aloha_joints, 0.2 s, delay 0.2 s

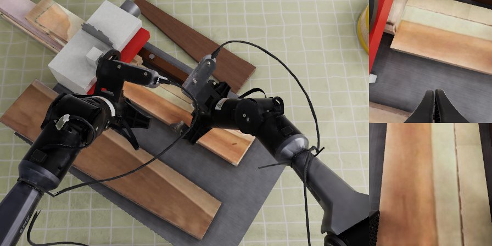R joints 27 115 -87 31 35 -50, 424 7 120, 34 54 -77, 84 -54 0, 82. L joints -26 96 -86 4 55 -7, 398 128 200, 45 -16 -88, -33 -95 0, 0. Camera 88 11 934, 36 0 -93, 0 -100 0
[-0.457, 1.673, -1.499, 0.061, 0.955, -0.130, 0.00, 0.476, 2.002, -1.517, 0.548, 0.610, -0.873, 0.83]

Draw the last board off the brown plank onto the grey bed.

[-0.458, 1.673, -1.499, 0.064, 0.956, -0.130, 0.00, 0.476, 2.006, -1.519, 0.563, 0.605, -0.873, 0.68]
